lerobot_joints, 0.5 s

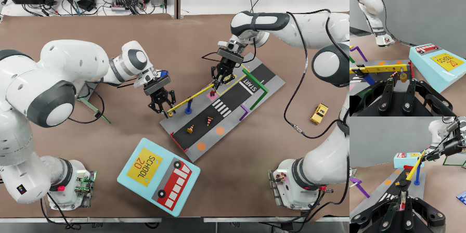R joints 2 45 22 -93 30 94 -141, 416 -178 114, -75 43 -50, 49 87 0, 12. L joints -52 28 13 -116 -63 102 144, 262 50 139, -71 -50 -50, -58 81 1, 36. Camera -80 21 1045, 34 1 -94, 0 -100 -1
{"right_j1.pos": 1.6, "right_j2.pos": 44.7, "right_j3.pos": 21.8, "right_j4.pos": -93.3, "right_j5.pos": 29.9, "right_j6.pos": 93.9, "right_j7.pos": -140.9, "right_grip.pos": 14, "left_j1.pos": -52.0, "left_j2.pos": 27.5, "left_j3.pos": 13.4, "left_j4.pos": -115.5, "left_j5.pos": -63.5, "left_j6.pos": 102.0, "left_j7.pos": 144.2, "left_grip.pos": 42}

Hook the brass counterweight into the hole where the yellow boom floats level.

{"right_j1.pos": 1.6, "right_j2.pos": 44.5, "right_j3.pos": 21.7, "right_j4.pos": -93.6, "right_j5.pos": 29.7, "right_j6.pos": 94.2, "right_j7.pos": -140.9, "right_grip.pos": 0, "left_j1.pos": -51.9, "left_j2.pos": 28.2, "left_j3.pos": 13.4, "left_j4.pos": -115.0, "left_j5.pos": -63.7, "left_j6.pos": 101.9, "left_j7.pos": 144.4, "left_grip.pos": 43}
